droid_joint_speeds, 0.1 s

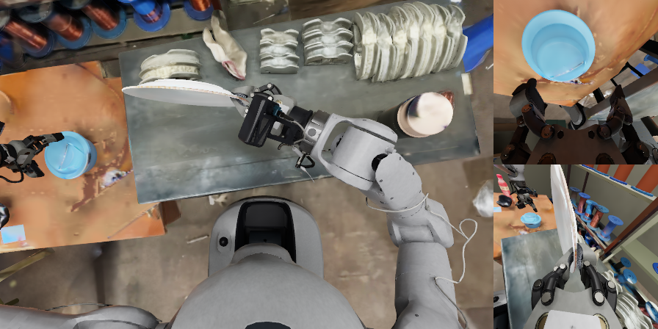R joints -45 -64 56 -119 -44 -17 47, 437 60 370, 45 88 -16, 88 -41 26, 4. L joints 131 21 -96 -58 -58 7 -64, 346 633 136, 10 -16 -98, 73 -66 18, 120. Camera 303 1 836, 1 8 -100, 0 -100 -8

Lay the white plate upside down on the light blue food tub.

[0.02, -0.02, -0.13, 0.00, -0.33, -0.09, -0.15, 1.00, -0.13, -0.19, -0.03, 0.02, -0.16, -0.14, -0.18, 0.00]
